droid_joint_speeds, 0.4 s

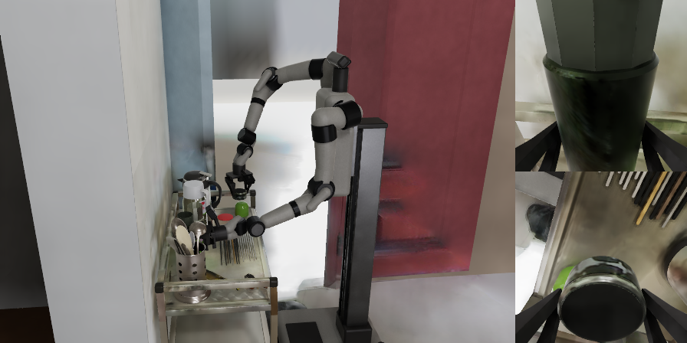R joints -79 29 -112 -88 19 21 -34, 367 -134 154, -1 1 -100, 93 37 0, 64. L joints 10 0 9 -81 -2 -14 -4, 580 250 145, 99 9 -8, 9 -100 0, 64. Camera 511 1793 957, -11 -93 -34, -99 11 0

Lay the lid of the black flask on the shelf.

[0.34, -0.10, 0.06, 0.28, 0.01, 0.08, 0.12, 0.74, -0.18, -0.05, 0.07, 0.42, -0.03, -0.24, -0.02, 0.74]
